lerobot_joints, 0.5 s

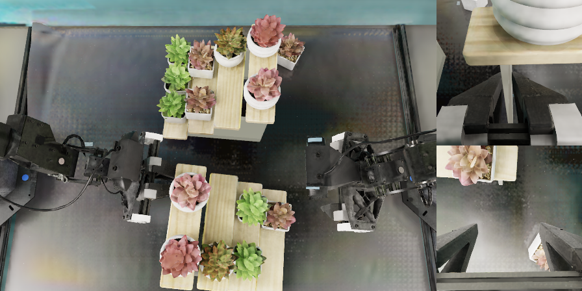R joints 11 -20 44 -5 48 15, -37 -179 146, 1 31 -95, 100 -2 0, 60. L joints -4 1 59 3 -38 -1, -30 64 122, -8 -92 -39, -100 9 0, 7. Camera -166 21 811, 29 -2 -96, 1 -100 2
{"right_j1.pos": 10.9, "right_j2.pos": -19.9, "right_j3.pos": 44.0, "right_j4.pos": -4.5, "right_j5.pos": 48.1, "right_j6.pos": 14.5, "right_grip.pos": 99, "left_j1.pos": -3.5, "left_j2.pos": 0.5, "left_j3.pos": 59.5, "left_j4.pos": 3.2, "left_j5.pos": -37.7, "left_j6.pos": -1.3, "left_grip.pos": 11}

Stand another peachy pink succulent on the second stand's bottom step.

{"right_j1.pos": 7.7, "right_j2.pos": -31.2, "right_j3.pos": 53.2, "right_j4.pos": -7.5, "right_j5.pos": 52.5, "right_j6.pos": 24.9, "right_grip.pos": 99, "left_j1.pos": -3.5, "left_j2.pos": 0.5, "left_j3.pos": 59.5, "left_j4.pos": 3.2, "left_j5.pos": -37.7, "left_j6.pos": -1.3, "left_grip.pos": 0}
